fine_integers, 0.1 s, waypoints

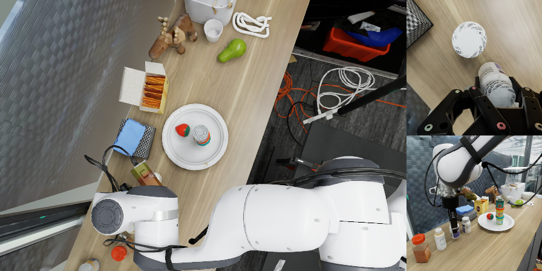R 655 226 62, -1 0 -100, -87 50 0, 49. Camera 502 80 1040, 6 -12 -99, -93 -38 -1
65504,22587,6237,15667,-27159,9,4943

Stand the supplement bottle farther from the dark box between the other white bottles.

65498,22693,5645,15708,-27160,-6,874
